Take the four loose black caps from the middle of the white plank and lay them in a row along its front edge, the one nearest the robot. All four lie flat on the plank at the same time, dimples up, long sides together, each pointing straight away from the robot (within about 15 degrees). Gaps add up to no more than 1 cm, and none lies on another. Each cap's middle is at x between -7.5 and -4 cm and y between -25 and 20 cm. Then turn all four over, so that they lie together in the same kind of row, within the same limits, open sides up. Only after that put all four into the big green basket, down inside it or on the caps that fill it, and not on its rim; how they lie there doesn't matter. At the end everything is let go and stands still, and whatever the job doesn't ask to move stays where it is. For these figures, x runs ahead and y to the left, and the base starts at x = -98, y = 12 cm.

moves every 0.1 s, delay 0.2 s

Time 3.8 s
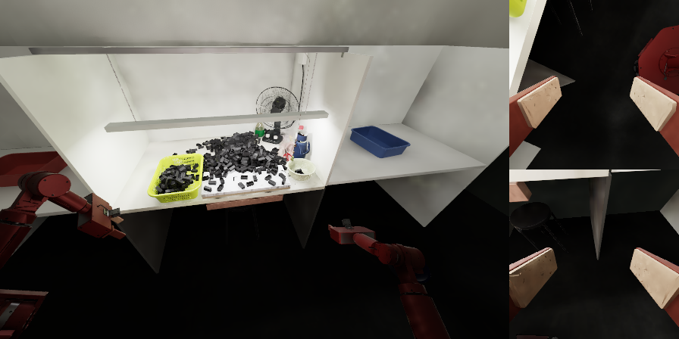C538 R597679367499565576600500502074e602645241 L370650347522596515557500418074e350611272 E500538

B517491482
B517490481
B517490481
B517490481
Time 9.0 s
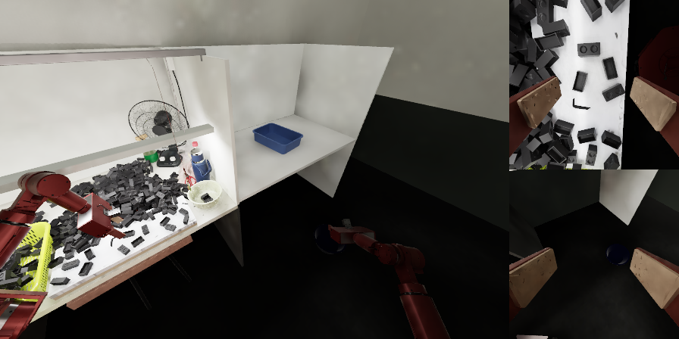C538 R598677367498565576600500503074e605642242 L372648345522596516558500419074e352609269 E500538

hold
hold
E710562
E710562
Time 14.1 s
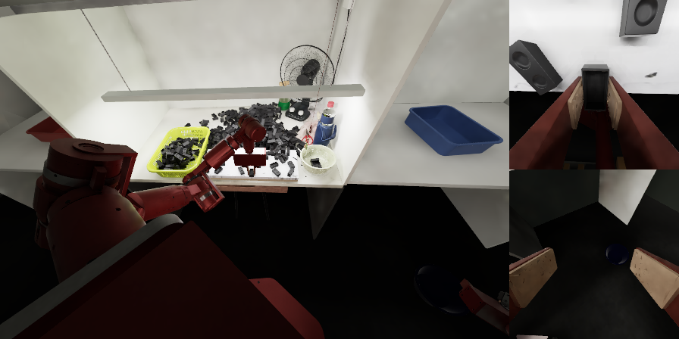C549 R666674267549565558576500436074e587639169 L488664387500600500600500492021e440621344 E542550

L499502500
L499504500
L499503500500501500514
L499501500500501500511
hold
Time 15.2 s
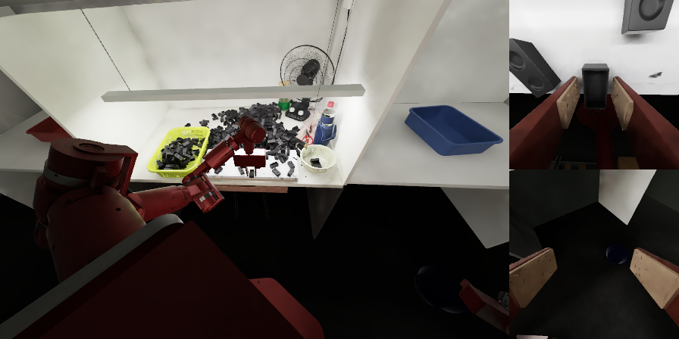C549 R666674267549565558576500436074e587639169 L488665387500600499600500491033e439621344 E542550

L495485503500513500521
L490493504500524500500
L486499505500533500500
L483500507500536500500
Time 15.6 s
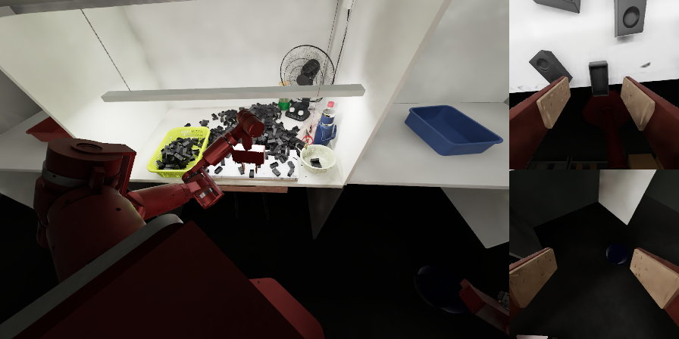C549 R666674267549565558576500436074e587639169 L486659388500600499597500475054e438619346 E542550

L482500508500538500500
L483500507500535500500
L484500506500533500500
L488500505500525500500
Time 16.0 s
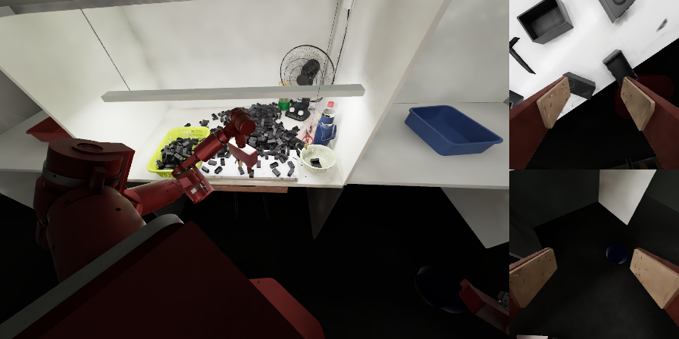C549 R666674267549565558576500436074e587639169 L479659391500600500567500426054e429616350 E542550

L492501504500516500500
L496503502500508500500
L498505501
L499504500
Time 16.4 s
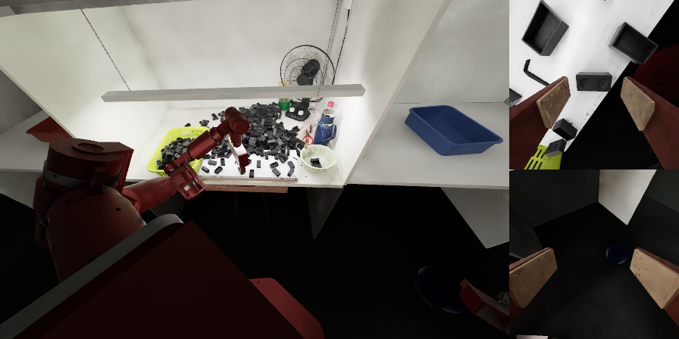C549 R666674267549565558576500436074e587639169 L475659392500600500539500408054e423614352 E542550

hold
hold
hold
L499507501
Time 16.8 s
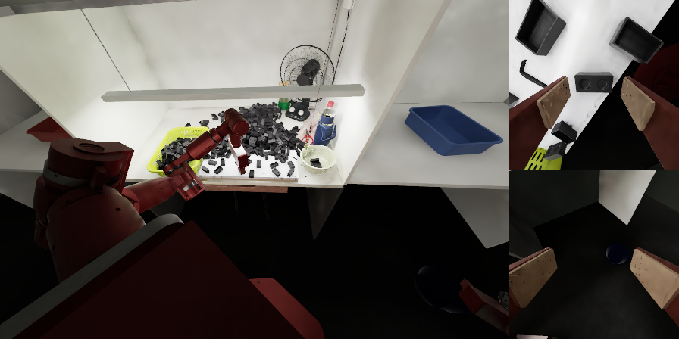C549 R666674267549565558576500436074e587639169 L475660392500600500538500408054e423614352 E542550

L499514501
L500512500
L500509500
L500505500500499500480
L500501499500499500480
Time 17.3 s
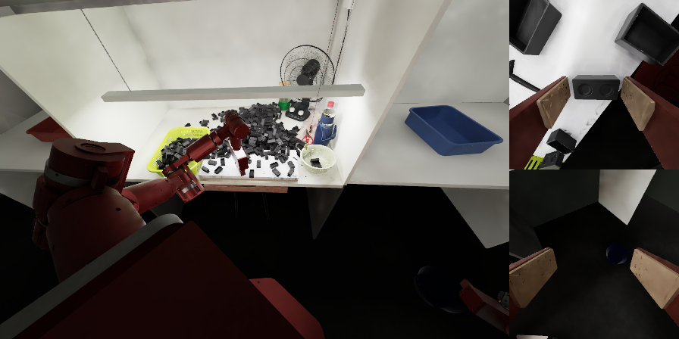C549 R666674267549565558576500436074e587639169 L474664393500600500538500408054e422615351 E542550

L500500500500500500492
L500500500500500500492
L500500500500500500492
hold
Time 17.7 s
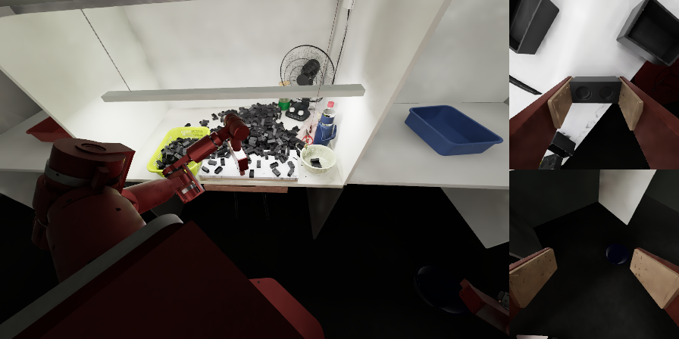C549 R666674267549565558576500436074e587639169 L474665393500600500539500408042e422616350 E542550

hold
L500493500
L500485501
L498484497500514500490
L496485492500528500490
L495495491500530500490
L495504491499530500490
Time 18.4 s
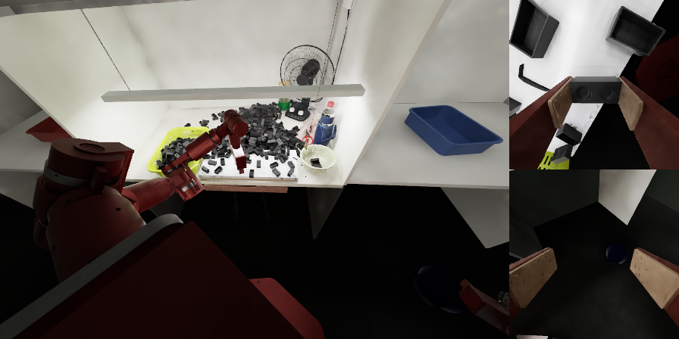C549 R666674267549565558576500436074e587639169 L474660391500600500524500403042e421614352 E542550

L497511495499516500490
L499516499
L499512499
L500506499
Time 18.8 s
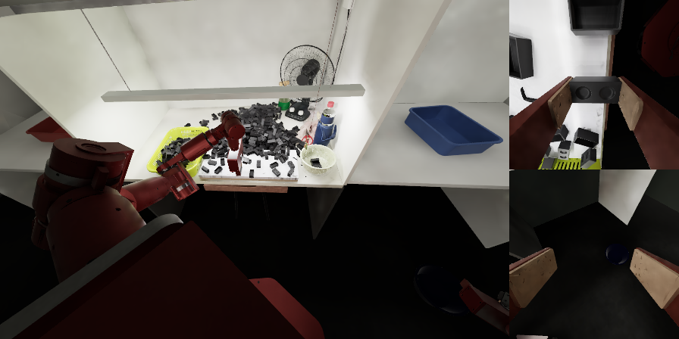C549 R666674267549565558576500436074e587639169 L473662389500600500491500400042e417613352 E542550

L500503500
hold
hold
hold
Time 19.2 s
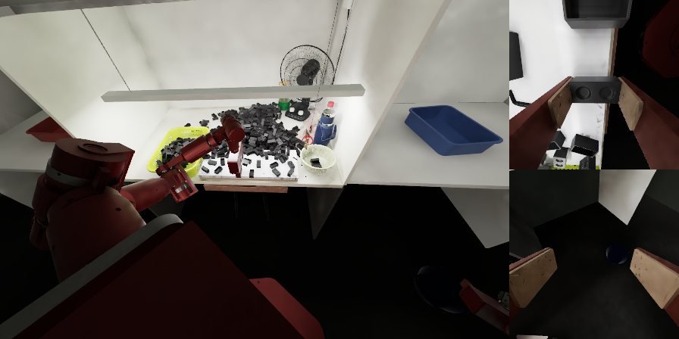C549 R666674267549565558576500436074e587639169 L472664389500600500492500400042e416614351 E542550

L499503500
L499505500
L500503500500500501514
L500501500500500501511
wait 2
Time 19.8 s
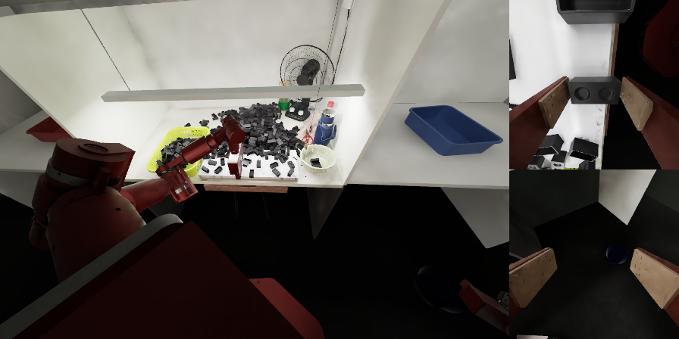C549 R666674267549565558576500436074e587639169 L472666389499600499492499400053e416615351 E542550

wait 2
L500492501
L499484502
L502481505501492499500
L505480508501484498500
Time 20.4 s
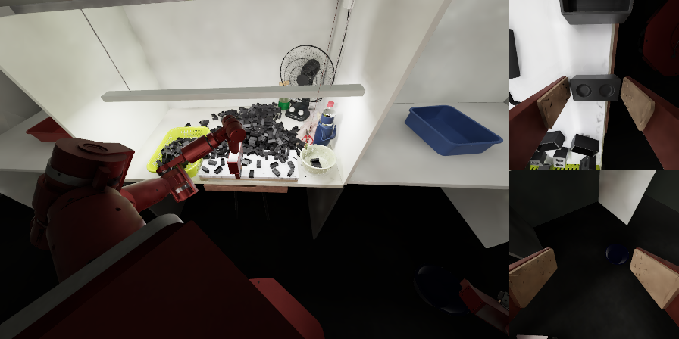C549 R666674267549565558576500436074e587639169 L472664389498600500491499400054e417614351 E542550

L509488516502473497500
L512497522502462497500
L513500524502458496500
L514500525503456496500
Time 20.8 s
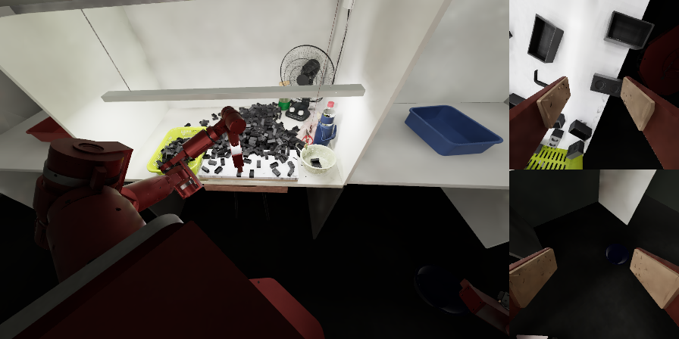C549 R666674267549565558576500436074e587639169 L474658393501600501518501402054e420613353 E542550

L512500524502458497500
L512499523502460497500
L509499517502470497500
L507500511501482498500
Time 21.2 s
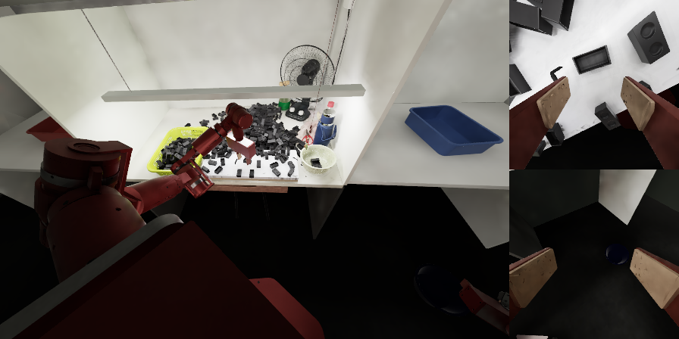C549 R666674267549565558576500435074e587639169 L479658404503600506576501435054e429613353 E542550

L503503505500491500500
L500506500
L499504499
hold
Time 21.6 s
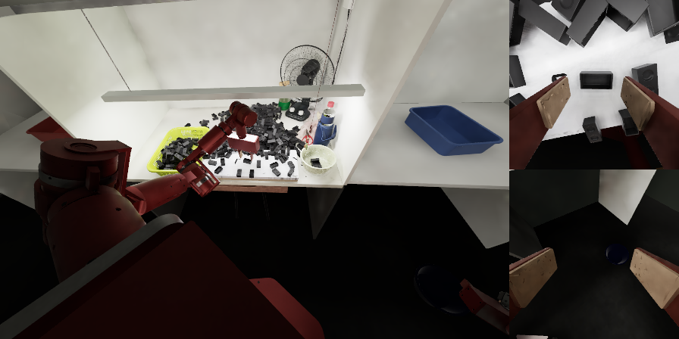C549 R666674267549565558576500435074e587639169 L482658409504599509593500463054e435613353 E542550

hold
hold
L500508499
L501515498500501500500
L501513499
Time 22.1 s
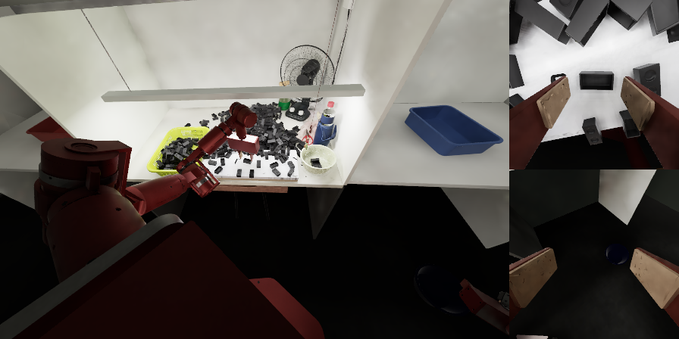C549 R666674267549565558576500435074e587639169 L482659409504599510593500463054e435613353 E542550

L500509499
L500505499500500500480
L500501500500500500480
L500500500500500500492
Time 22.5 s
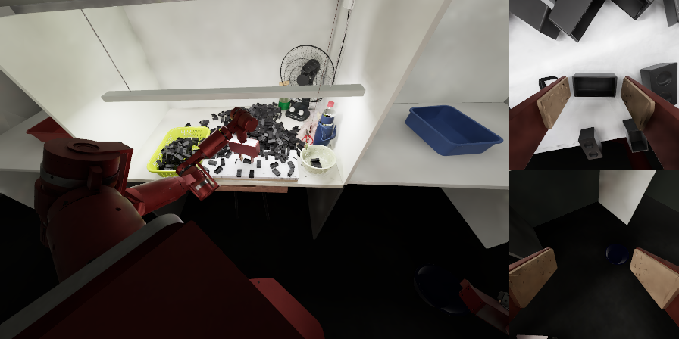C549 R666674267549565558576500435074e587639169 L482664409504599510593500462054e434615351 E542550

L500500500500500500492
L500500500500500500492
hold
L499493501
L499486501
L500483496500508499490
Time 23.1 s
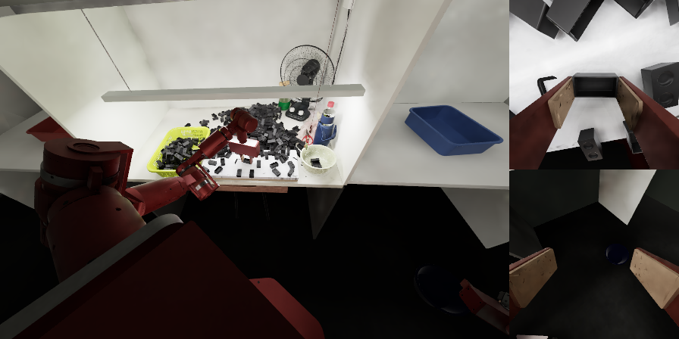C549 R666674267549565558576500435074e587639169 L482664409503599509593500462042e434615351 E542550

L500484491500516500490
L498492484500528500490
L497499478499538500490
L496502474499541501490
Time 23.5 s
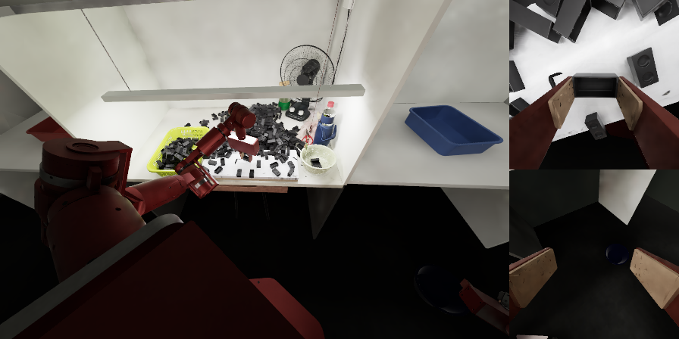C549 R666674267549565558576500435074e587639169 L482657406506599509583500445042e432614352 E542550

L498501473500544500490
L497501475500542500490
L497501476499540500490
L498503483499529500490
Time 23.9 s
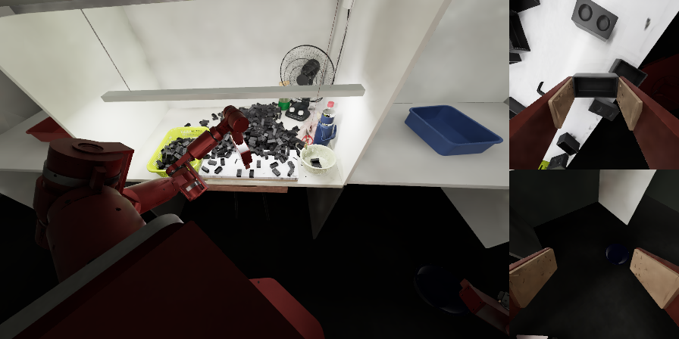C549 R666674267549565558576500436074e587639169 L481657395510599504531500405042e424615351 E542550

L499505489500518500490
L500510494500509500490
L500516498
L500512500
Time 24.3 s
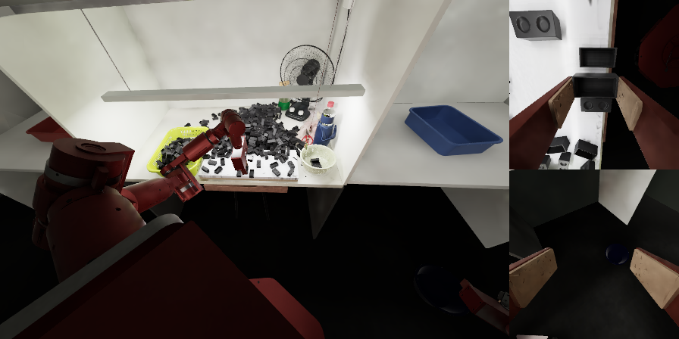C549 R666674267549565558576500436074e587639169 L481658388510600499493500400042e420615351 E542550

L500506500
L500503500
hold
hold
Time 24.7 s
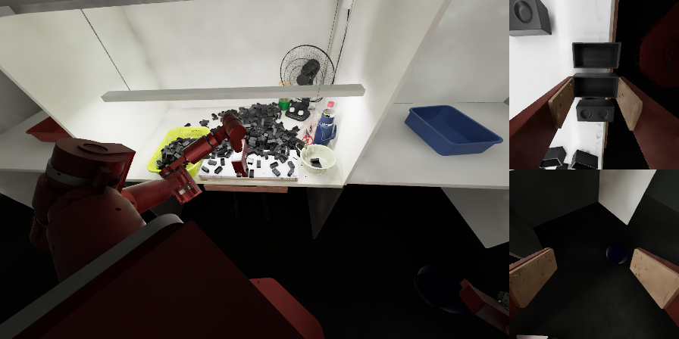C549 R666674267549565558576500436074e587639169 L480663388510599499492500400042e419616350 E542550

hold
L502501499
L503503499
L503502500
L502500501
L501500500500500500514
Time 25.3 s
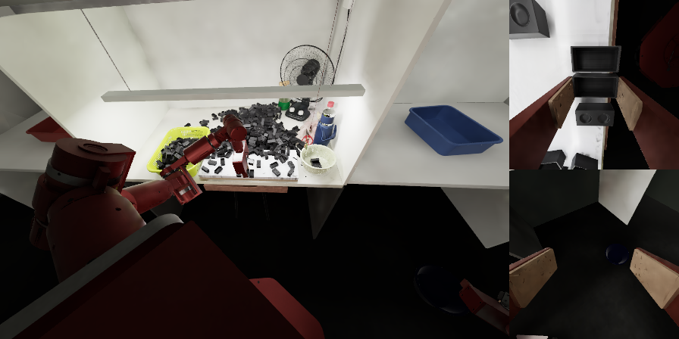C549 R666674267549565558576500436074e587639169 L481664388510600499492500400042e420616350 E542550

L501501500500500500512
L500500500
hold
hold
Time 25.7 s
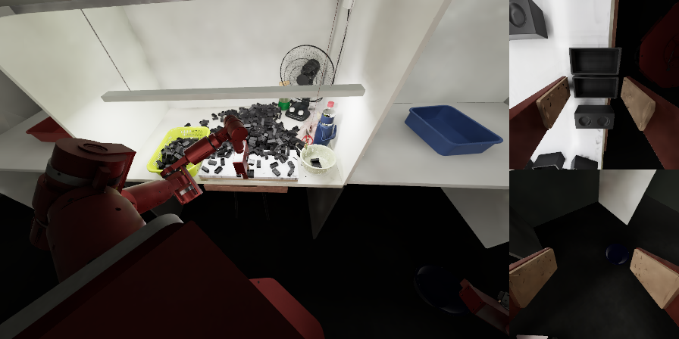C549 R666674267549565558576500436074e587639169 L481664388510600498492499400054e420616350 E542550

hold
L499493501
L499485501
L514484516501499503500
L529486530501498506500
L536493535501498506500
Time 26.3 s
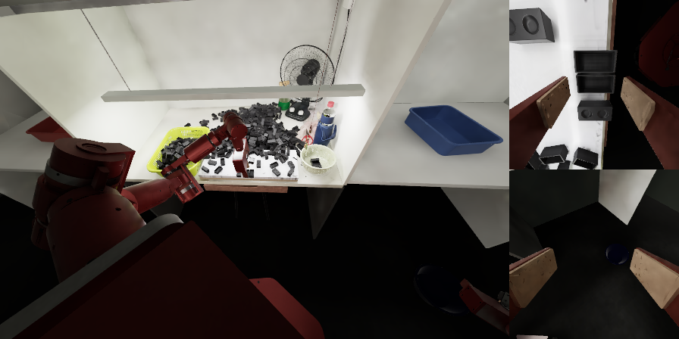C549 R666674267549566558577500436074e587639169 L482661389508600499492499400054e423614351 E542550

L536500535501498506500
L520503519501499503500
L506504504
L499504499
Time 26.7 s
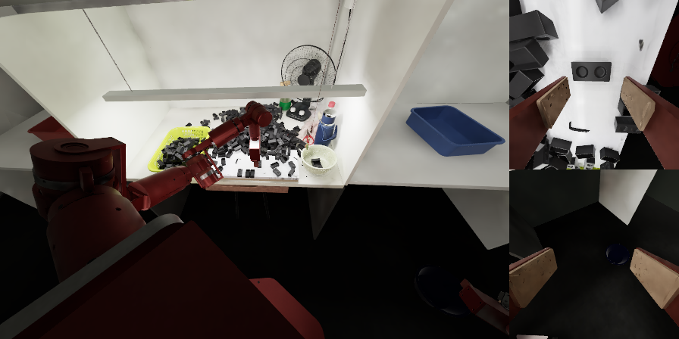C549 R667674266549566558576500435074e587639169 L496659403500600500495500400054e442604358 E542550

hold
hold
hold
hold
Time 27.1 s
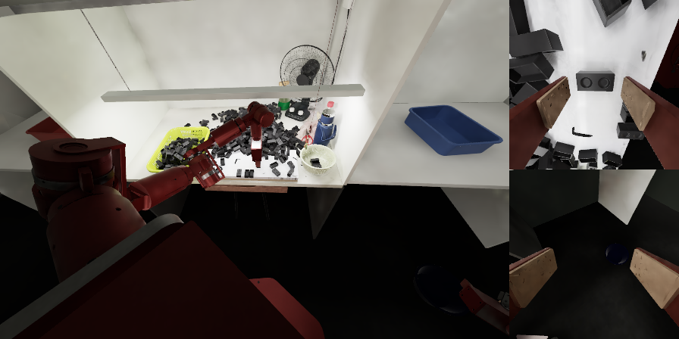C549 R666674267549566558576500435074e587639169 L496660403500600500495500400054e443604358 E542550

L499507500
L498514501
L498513500
L499509500
L499504500499500500480
L500501500499500500480
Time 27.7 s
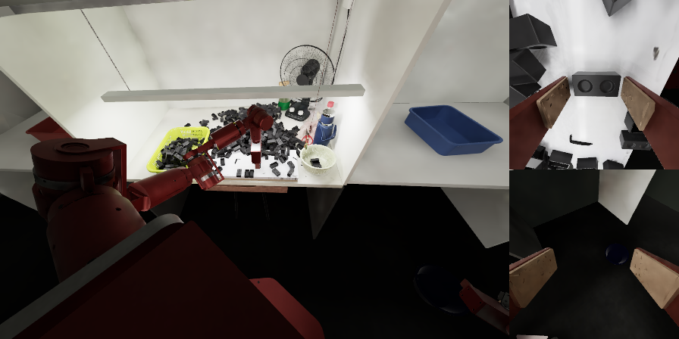C549 R666674267549566558576500435074e587639169 L496664403500600500495500400054e443605357 E542550

L500500500500500500492
L500500500500500500492
L500500500500500500492
hold
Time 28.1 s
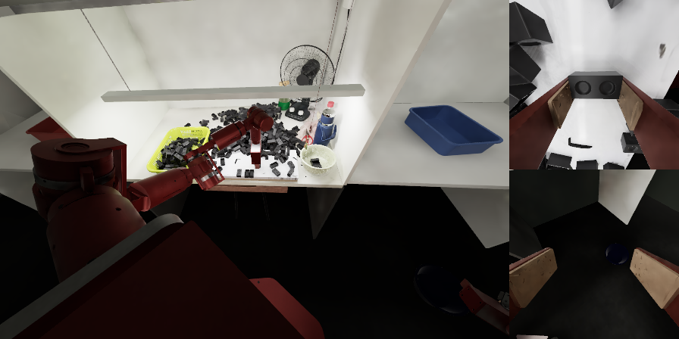C549 R666674267549566558576500435074e587639169 L495666403499600500495500400042e443605357 E542550

L499493501
L499486501
L490484496
L480485491
L463493484
L451499479500501500490
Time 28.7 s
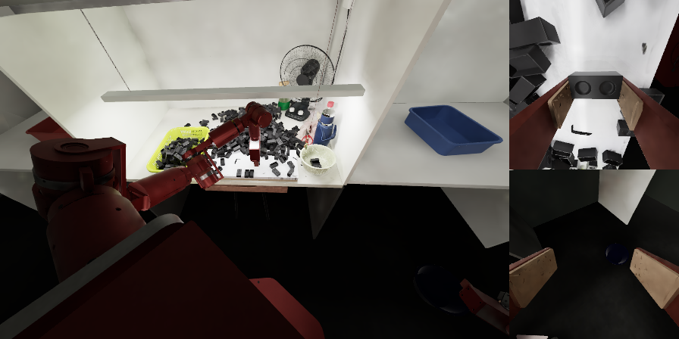C549 R666674267549566558576500435074e587639169 L493660402500600500494500400042e439605357 E542550

L447502478500502501490
L447501478
L460503483500501500490
L473506488
